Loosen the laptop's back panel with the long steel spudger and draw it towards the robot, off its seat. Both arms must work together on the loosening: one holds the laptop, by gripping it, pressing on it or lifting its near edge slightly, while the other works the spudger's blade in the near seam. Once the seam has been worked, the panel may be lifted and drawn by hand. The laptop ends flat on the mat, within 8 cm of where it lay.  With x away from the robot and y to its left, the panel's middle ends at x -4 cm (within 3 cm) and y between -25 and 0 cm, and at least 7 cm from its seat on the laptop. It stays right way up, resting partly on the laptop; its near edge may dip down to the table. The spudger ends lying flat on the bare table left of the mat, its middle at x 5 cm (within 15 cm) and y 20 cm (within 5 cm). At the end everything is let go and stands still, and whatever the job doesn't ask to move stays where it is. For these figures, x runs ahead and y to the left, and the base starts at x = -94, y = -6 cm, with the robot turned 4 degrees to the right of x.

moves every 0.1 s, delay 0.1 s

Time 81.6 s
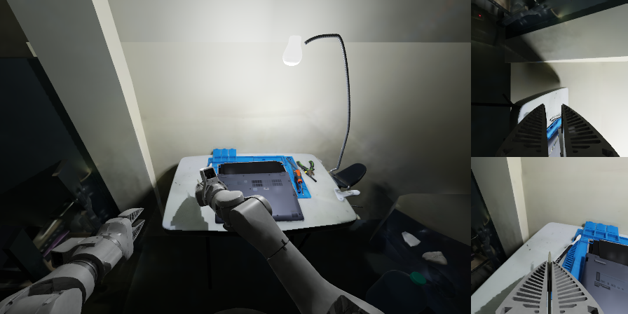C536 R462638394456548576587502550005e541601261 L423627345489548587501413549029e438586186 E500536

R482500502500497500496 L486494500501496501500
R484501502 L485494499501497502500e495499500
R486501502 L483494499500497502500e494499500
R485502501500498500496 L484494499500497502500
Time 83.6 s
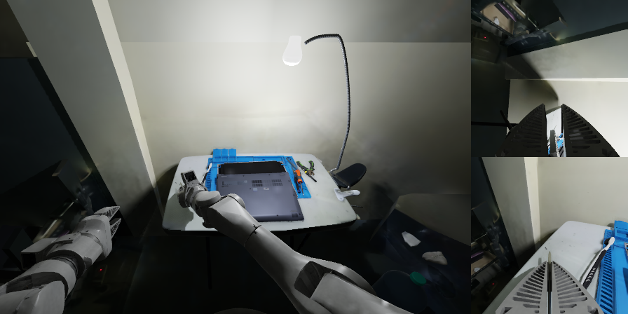C536 R444647399451548572583502555005e534595272 L408624344477548585500413549029e436587186 E500536

R497503501 L500497500
R495503499 L500497500
R494502499 L500497501
R494502499 L500498501
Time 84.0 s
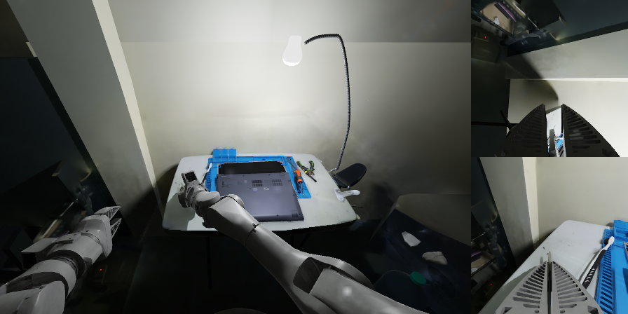C536 R444648400451548573584502555005e534594273 L408624344477548585500413549029e436587186 E500536

R494502499 L500498501
R494502498e503499505 L500497501
R494501498e504499506 L500497501
R500501502 L500498501
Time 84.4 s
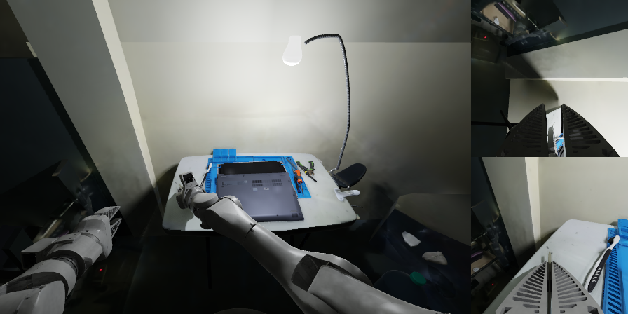C536 R442649400451548572583502555005e534593274 L408624344477548585500413549029e436587186 E500536

R498501501 L500498500
R497503499 L500498500
R495502498 L500497501
R495501498 L500497501
